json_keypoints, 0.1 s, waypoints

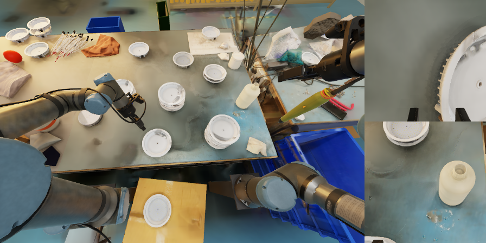R 372 -436 426, 48 3 -87, 3 -100 -2, 87. L 363 172 71, -37 -35 -86, -61 -60 51, 35. Camera 67 -12 766, 42 -7 -91, -7 -100 4
{"right": {"points": [313.4, -439.1, 531.3, 370.1, -382.0, 427.4, 373.0, -489.0, 425.3]}, "left": {"points": [407.7, 214.3, 174.1, 346.4, 155.6, 84.9, 380.2, 188.6, 56.9]}}

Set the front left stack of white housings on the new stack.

{"left": {"points": [402.7, 213.3, 175.5, 340.2, 150.5, 90.2, 372.7, 182.6, 60.2]}}
